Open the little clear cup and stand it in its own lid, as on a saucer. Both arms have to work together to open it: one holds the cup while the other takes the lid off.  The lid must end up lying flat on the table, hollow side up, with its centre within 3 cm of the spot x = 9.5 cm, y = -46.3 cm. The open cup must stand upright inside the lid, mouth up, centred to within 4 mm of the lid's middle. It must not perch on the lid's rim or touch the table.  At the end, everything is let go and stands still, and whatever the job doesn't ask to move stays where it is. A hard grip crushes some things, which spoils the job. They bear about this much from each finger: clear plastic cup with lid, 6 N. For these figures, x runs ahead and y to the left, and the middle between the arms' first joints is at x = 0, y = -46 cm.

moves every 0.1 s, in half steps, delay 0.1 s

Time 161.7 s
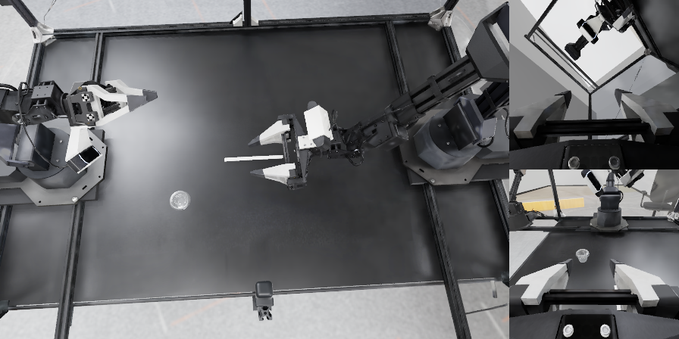C570 R495659313402517490490501600057 L456618329599497510495570572066

R441534471500496500500 L502502501517500502500
R441532471500496500500
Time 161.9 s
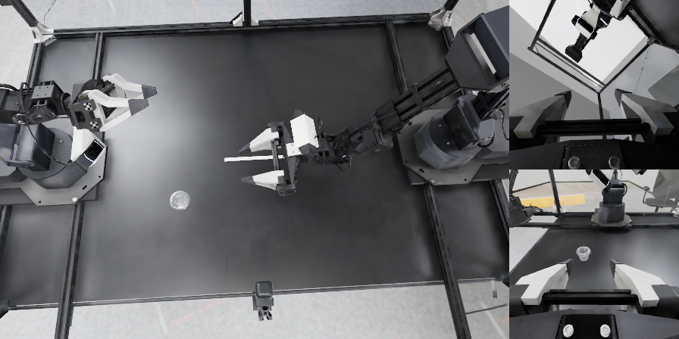C570 R490664311402519490490501599057 L456618328600497509495564576066

R441532469500496500500
R441536469499496497500
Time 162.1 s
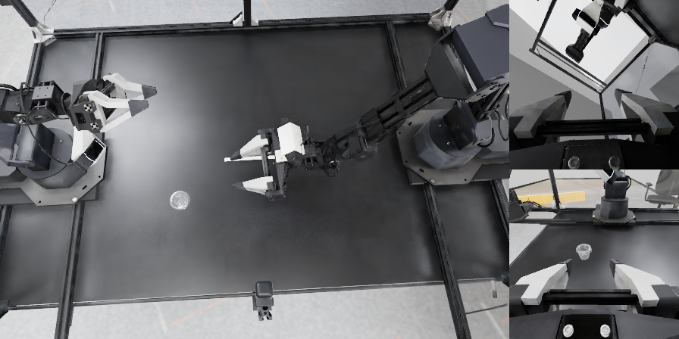C570 R485669309403521489489501599057 L456618328600497509495563577066

R443534470
R462510477
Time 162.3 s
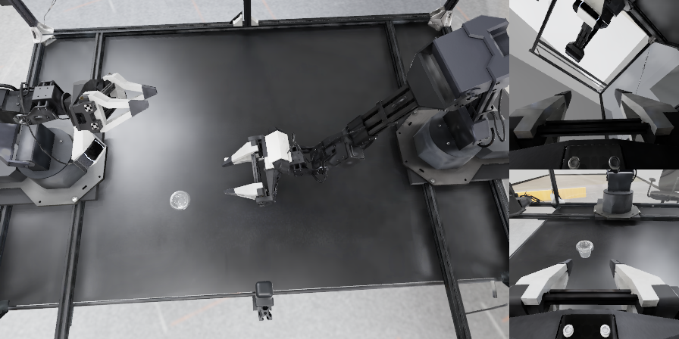C570 R480675308403523489488501599057 L456618329600497509495564577066

R469506481499498502500
R469504481
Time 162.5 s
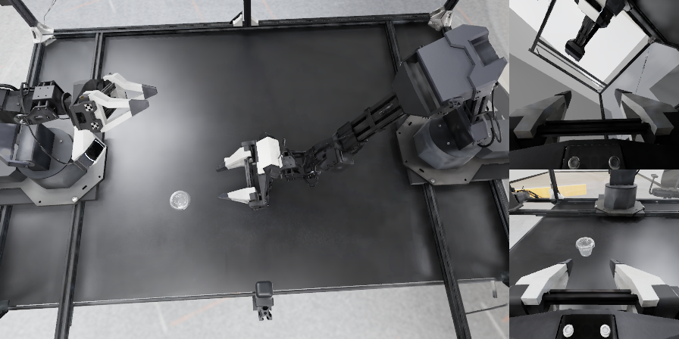C570 R478678307404524488488501599057 L456618329600497509495564577066

R468508483499498502500
R470500483
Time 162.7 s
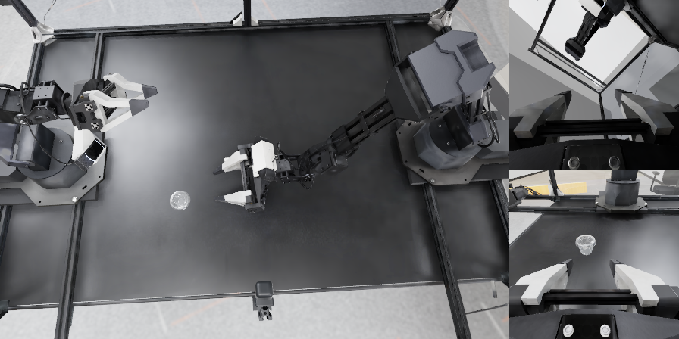C570 R476681306404525488488501599057 L456618329600497509495564577066

R477494484500498504500
R480490486500498504500
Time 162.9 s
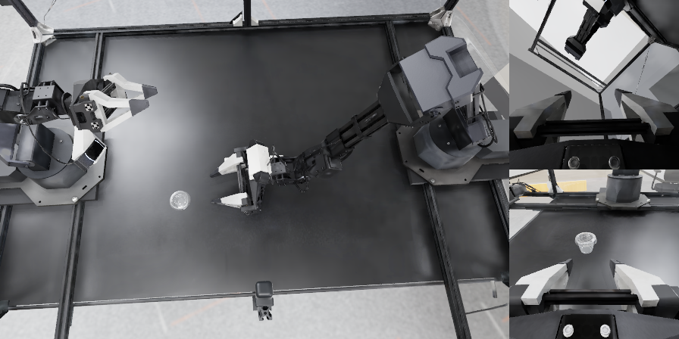C570 R474683305404526488488501599057 L456618329600497509495564577066

R484488488499496502500
R485486486
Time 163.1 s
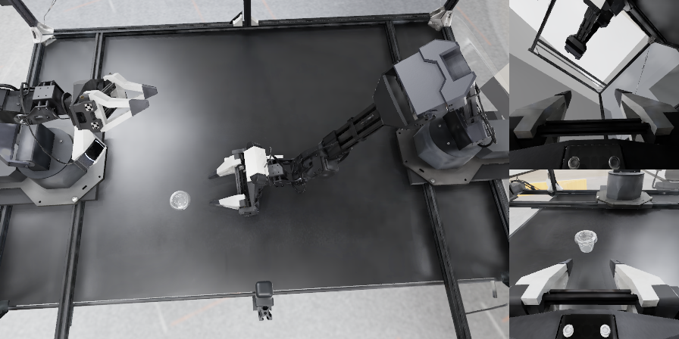C570 R473685305405527488487500599057 L456618329600497509495564577066

R486486489
R484484492
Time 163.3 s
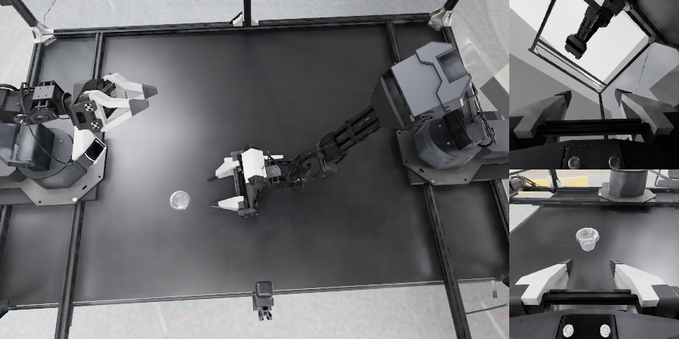C570 R473686304405528487486500599057 L456618329600497509495564577066

R486482493498498504500
R487474494
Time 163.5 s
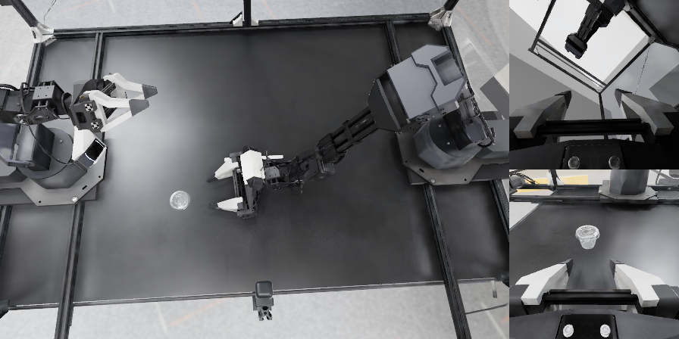C570 R473688304405529486486500599057 L456618329600497509495564577066

R489470495499500506500
R491470496498500508500
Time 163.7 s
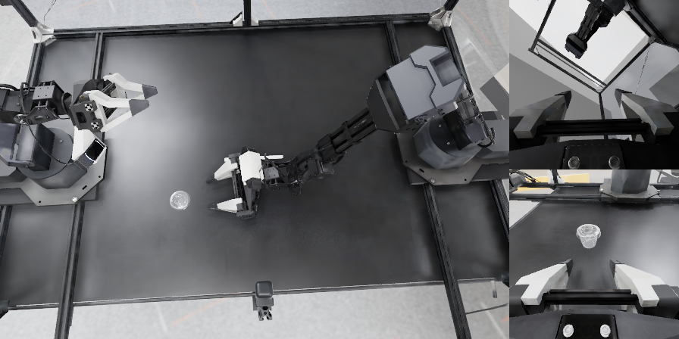C570 R472688304405529486486500599057 L456618329600497509495564577066

R490470497498500508500
R488466497498500508500
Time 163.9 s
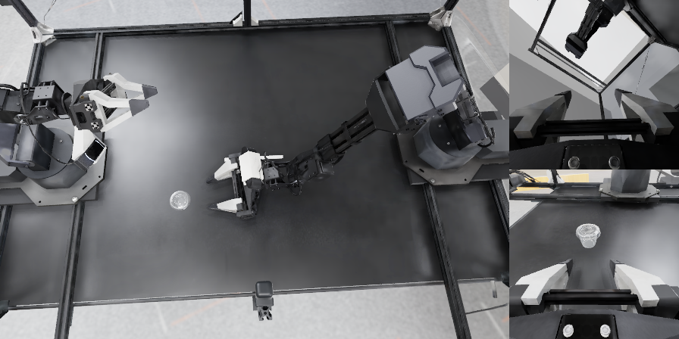C570 R472688304405529486486500599057 L456618329600497509495564577066

R491470496499500506500
R493472497
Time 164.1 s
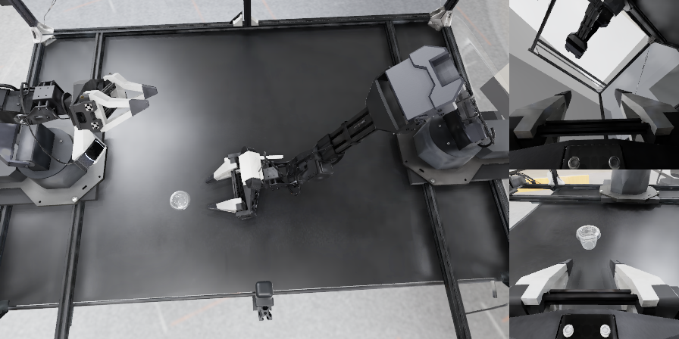C570 R472687304405528486486501599057 L456618329600497509495564577066

R496478498
R496486498
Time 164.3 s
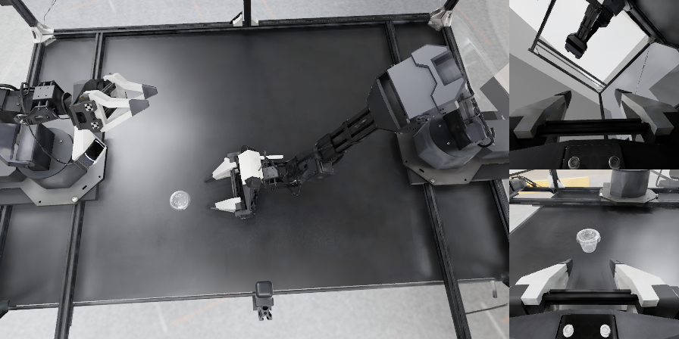C570 R471685304405527486486501599057 L456618329600497509495564577066

R499492497
hold
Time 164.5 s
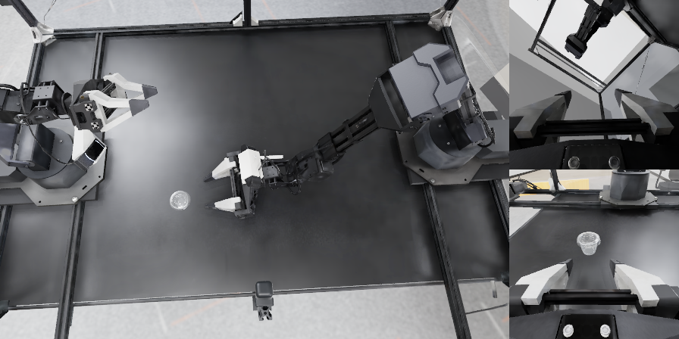C570 R471685304404526486486501599057 L456618329600497509495564577066

hold
hold
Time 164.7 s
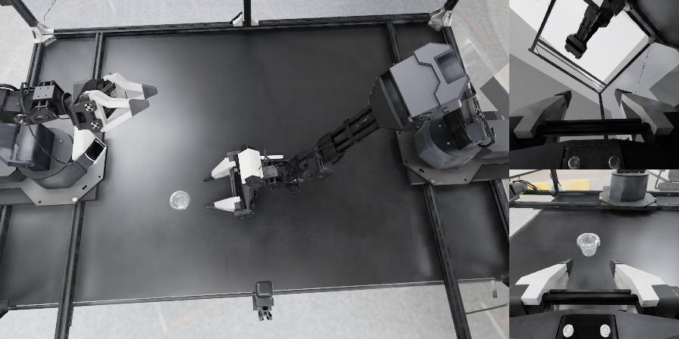C570 R471684304404526486486501599057 L456618329600497509495564577066

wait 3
R486516493
R469530485
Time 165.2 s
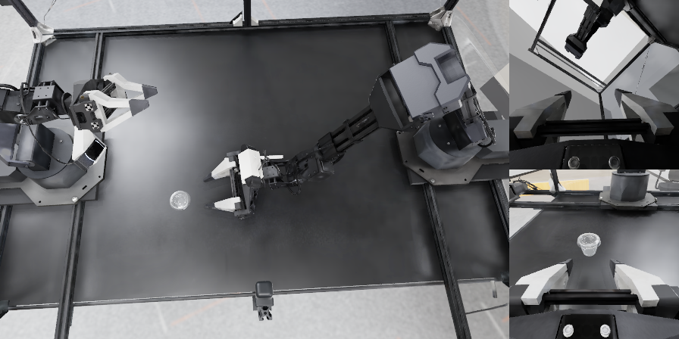C570 R470683303404525486486501599057 L456618329600497509495564577066

R459540484
R457538488
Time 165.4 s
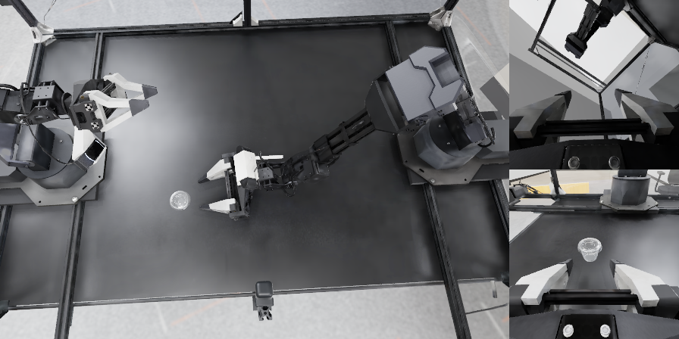C570 R466685301404524486486501599057 L456618329600497509495564577066

R461532492
R469528496
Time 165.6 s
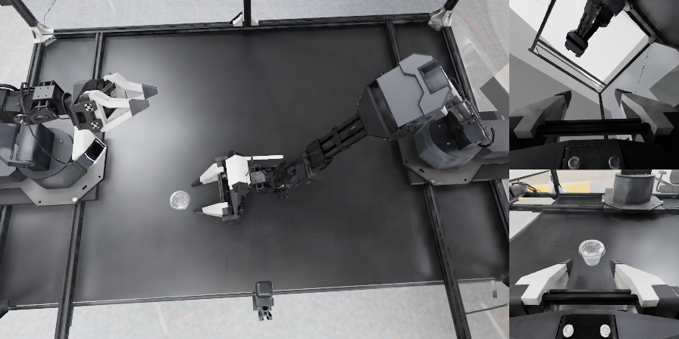C570 R462686300404524486486501599057 L456618329600497509495564577066

R474526499
R479524501
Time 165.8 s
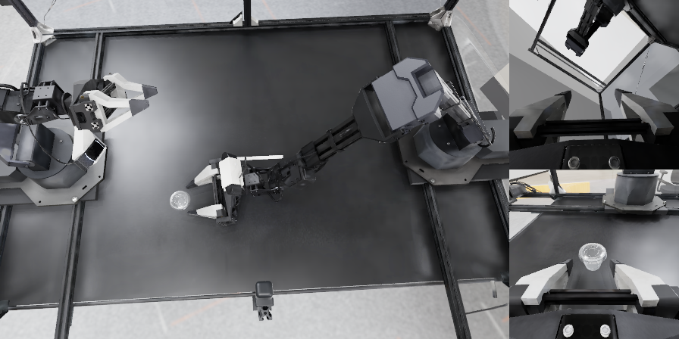C570 R460686299404524486485501599057 L456618329600497509495564577066

R483524503
R485522504
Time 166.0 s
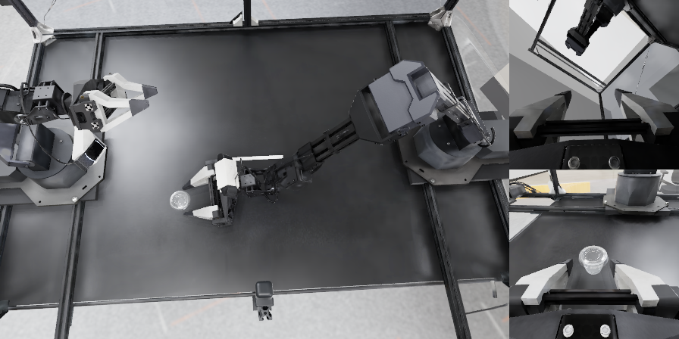C570 R458686299404524486485501599057 L456618329600497509495564577066

R484522506
R488520507
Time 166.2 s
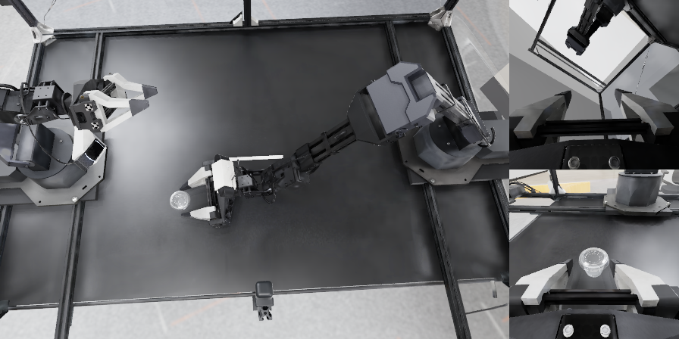C570 R457686298404525485485501599057 L456618329600497509495564577066

R491522509
R492520507
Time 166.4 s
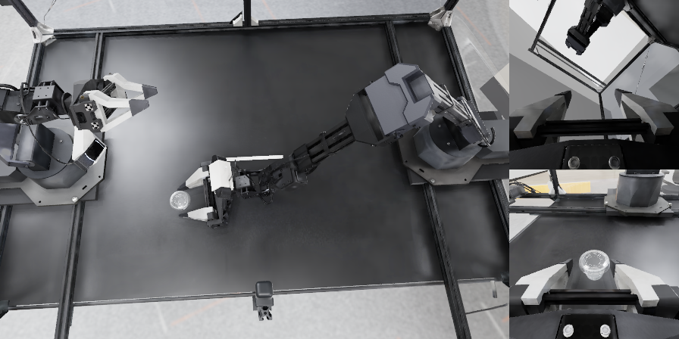C570 R456686298404525485485501599057 L456618329600497509495564577066

R494520508499502497495
R496520509499502497495
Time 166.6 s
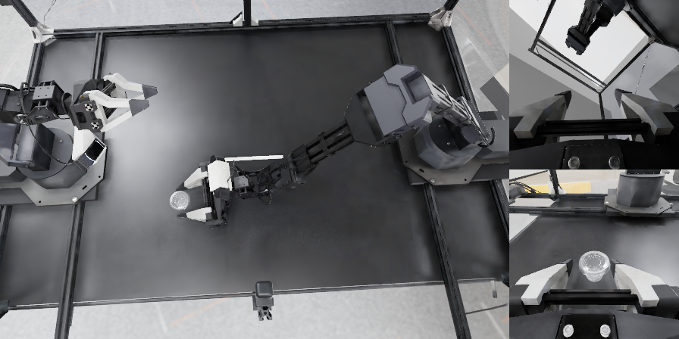C570 R455686298404524485485501599056 L456618329600497509495564577066

R500520509502502496495
R500520509502502496495
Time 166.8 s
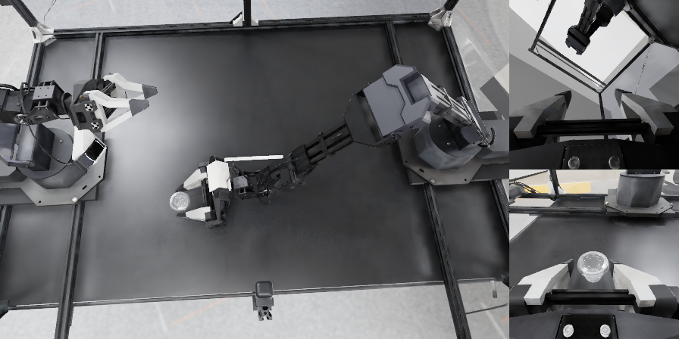C570 R455687298404525485485501599052 L456618329600497509495564577066

R500518509500502496495
R499518511499502497495
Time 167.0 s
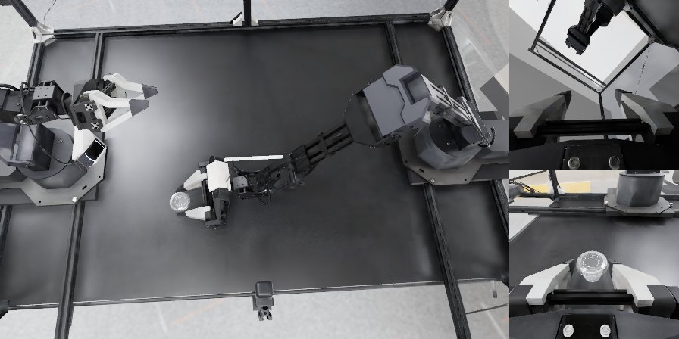C570 R455687298404525486485501599049 L456618329600497509495564577066

R500516509501502498495
R501508507500500500495
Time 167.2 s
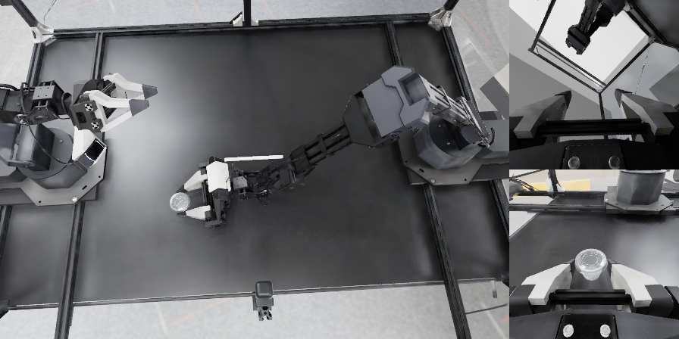C570 R455689298404526486486501599046 L456618329600497509495564577066

R499504506500500500495
R501502503500500500495
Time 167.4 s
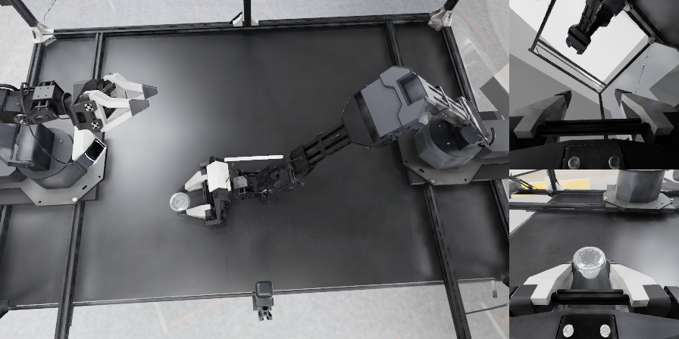C570 R455689299404526486486500599042 L456618329600497509495564577066

R500500500500500500495
R501500498500500500495
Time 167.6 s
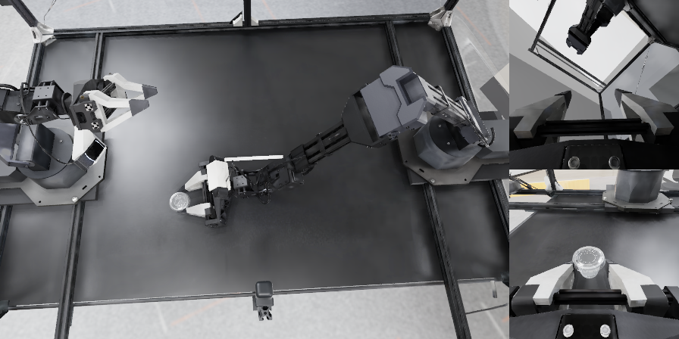C570 R455689299404526486486500599039 L456618329600497509495564577066

R501500498500500500495
R500500500500500500495
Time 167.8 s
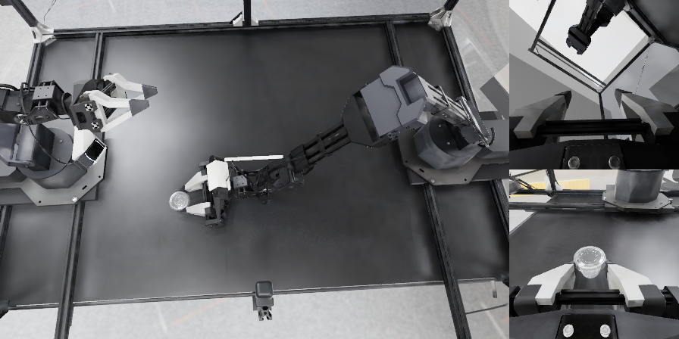C570 R455689299404526486486501599036 L456618329600497509495564577066

R500500500500500500495
R501502498500500500495
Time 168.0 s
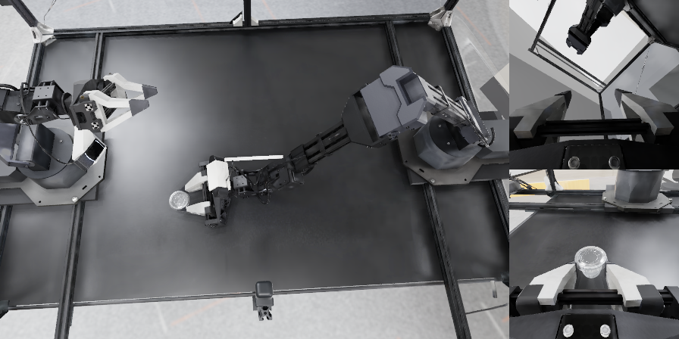C570 R455689299404526486486501599034 L456618329600497509495564577066

hold
hold
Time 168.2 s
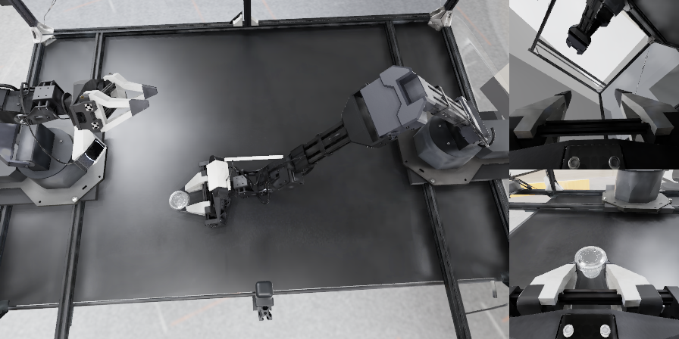C570 R455689299404526486486501599033 L456618329600497509495564577066

R501500498500500500508
hold
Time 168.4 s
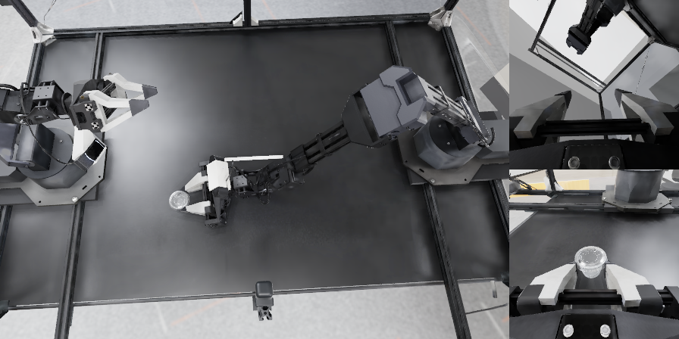C570 R455689299404526486486501599033 L456618329600497509495564577066

hold
hold
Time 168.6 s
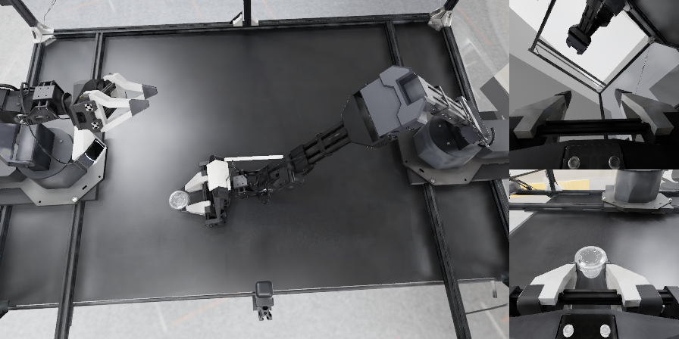C570 R455689299404526486486501599033 L456618329600497509495564577066

hold
R507484508499500502500 L508512511504498500500
R516468517500502504500 L518524518511500501500
R532456535499502506500 L526538528517498502500
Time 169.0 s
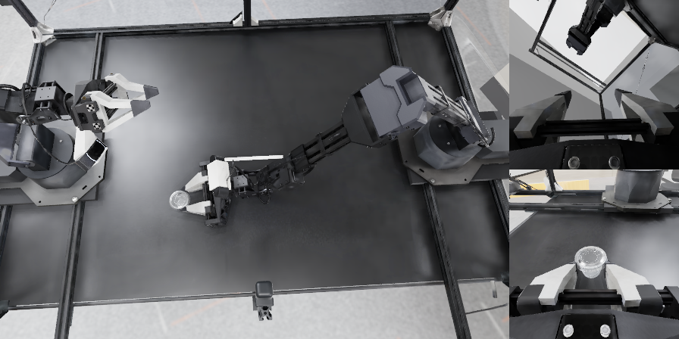C570 R456689300404526486486500599033 L458620330600497509495563577066

R542444551498504508500 L530544530521500501500
R535444552498504508500 L525536521518502500500
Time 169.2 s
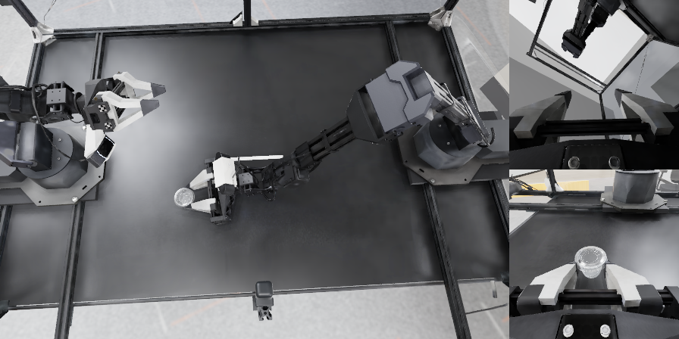C570 R460686303404524487487500599033 L460623332599497510494557582066

R540452555498504508500 L524532520516502499500
R546456556498502508500 L524534520516500499500
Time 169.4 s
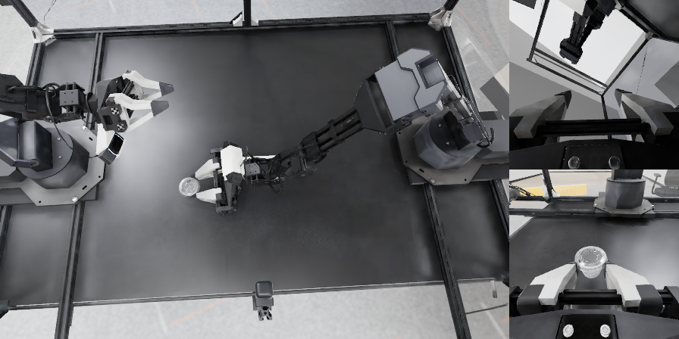C570 R463683308403522488488500599033 L463626334600497509494554584066

R548458552497502510500 L523534522516500499500
R548460557498502508500 L523534522515500501500
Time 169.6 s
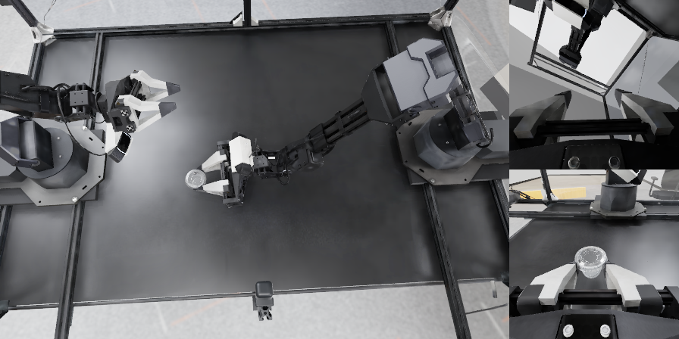C570 R467680312403520489489500599033 L465630336600497509494550587066

R551460560498502508500 L524532523516500499500
R551464556498502508500 L524526523516500499500
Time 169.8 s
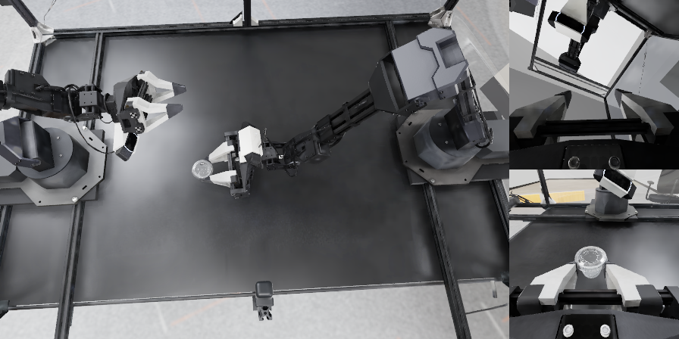C570 R471677317402518489489500599033 L467634338600499508493546589066

R551466560498504508500 L528522525517500497500
R554468557498502508500 L530522526518498495500
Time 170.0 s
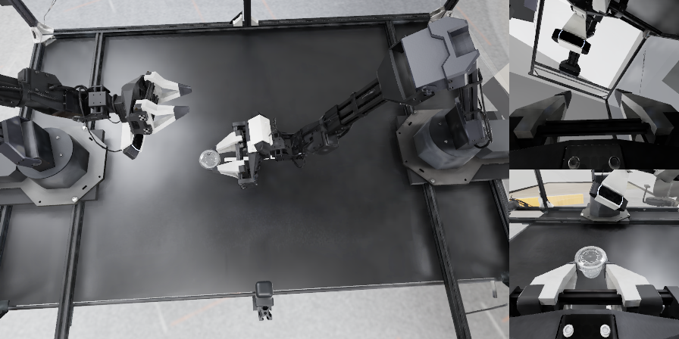C570 R475675322402516490490500600033 L469637339600499508493542591066

R551472556499502506500 L529522523516500494500
R554472559499502506500 L531520524516500494500
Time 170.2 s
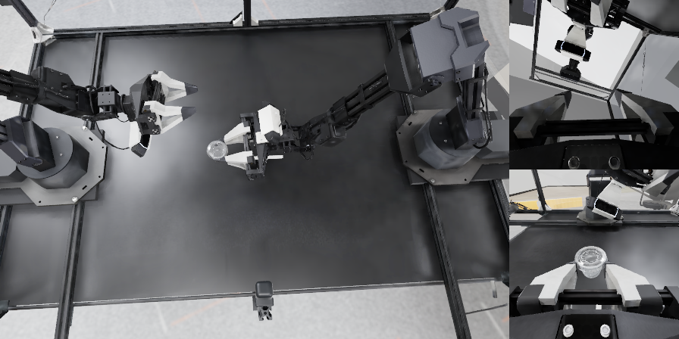C570 R479673327401513491491500600033 L472641341600498508494538592066

R555472560498502508500 L532522526518498495500
R553474557498502508500 L530518526518498495500
